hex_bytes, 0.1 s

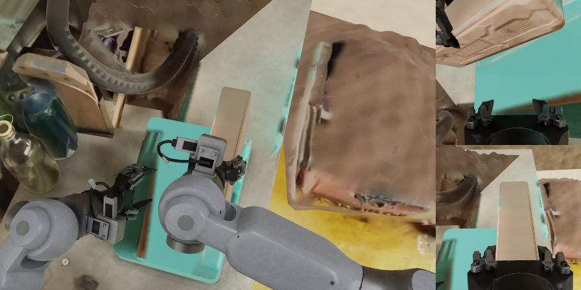R 9 842 405, 17 74 65, 97 -1 -25, 64. L -140 910 364, 44 72 53, -18 65 -74, 68. Camera 1024, 0 89 45, 100 0 0

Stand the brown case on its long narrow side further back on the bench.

803806804800800800C047E07FE8008008008003F5
